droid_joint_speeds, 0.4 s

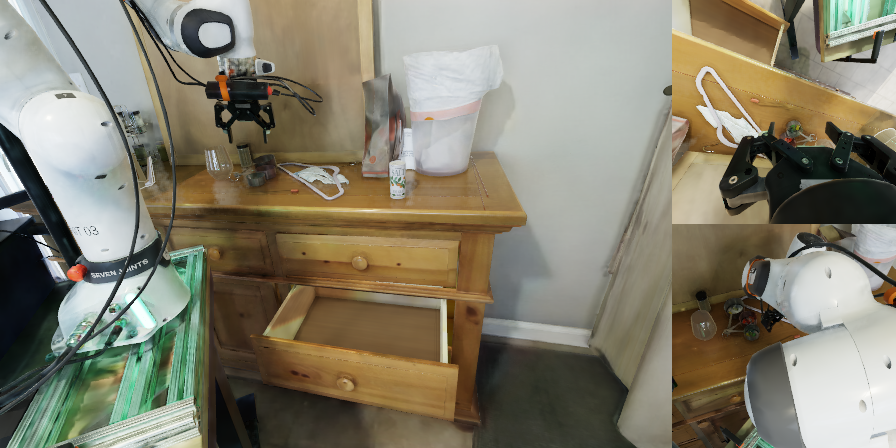R joints 26 -22 23 -152 28 135 -46, 260 340 165, -7 23 -97, -96 24 13, 87. Camera 218 -586 349, 24 86 -46, 94 -32 -10

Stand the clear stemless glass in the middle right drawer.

[-0.01, 0.22, 0.26, 0.23, -0.23, 0.00, 0.37, 0.00]
